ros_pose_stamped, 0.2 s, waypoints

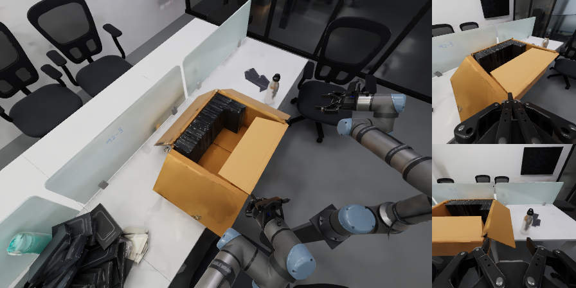R 510 -686 329, 77 40 -50, 46 -89 0, 87. L 281 -121 298, 76 -16 -63, -23 -97 -3, 0. Camera 172 115 1107, 43 -25 -87, -50 -87 0
right_pose: {position: {x: 0.5101, y: -0.6863, z: 0.3292}, orientation: {x: -0.842, y: -0.206, z: -0.485, w: 0.118}}
right_gripper: {position: 0.0872}
left_pose: {position: {x: 0.2814, y: -0.1212, z: 0.2983}, orientation: {x: 0.896, y: -0.111, z: 0.429, w: 0.034}}
left_gripper: {position: 0.0000}

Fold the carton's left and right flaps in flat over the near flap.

right_gripper: {position: 0.0876}
left_pose: {position: {x: 0.2544, y: -0.0926, z: 0.2091}, orientation: {x: 0.864, y: -0.041, z: 0.501, w: 0.002}}
